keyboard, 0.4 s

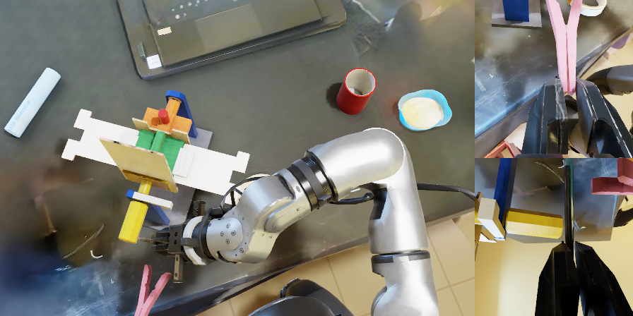R -114 767 115, -72 70 6, -4 5 -100, 5. L -157 847 -13, 40 57 72, 92 -19 -35, 11. Camera 979, 0 95 30, 100 0 0

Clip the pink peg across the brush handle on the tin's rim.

R> x5 L> d7 r3 w11 e1 x11
